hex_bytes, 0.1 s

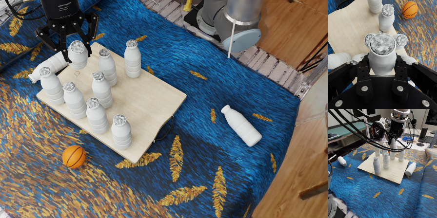R -182 553 465, 13 95 -27, -88 -2 -48, 44. Camera 765, 5 87 50, 100 -6 0

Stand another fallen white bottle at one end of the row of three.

7217FD8C67FB96D825F56
